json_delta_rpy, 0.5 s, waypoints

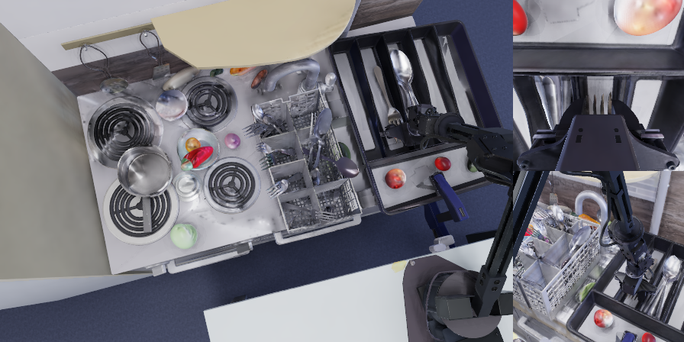R 331 -70 39, 21 -1 -98, 5 100 0, 28. Camera 148 301 995, 19 -6 -98, -30 -95 0

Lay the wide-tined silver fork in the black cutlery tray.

{"arm": {"position": {"x": -0.6, "y": 3.4, "z": -13.6}, "rotation": {"roll": 0.3, "pitch": 0.2, "yaw": -0.2}, "grip": 0.84}}
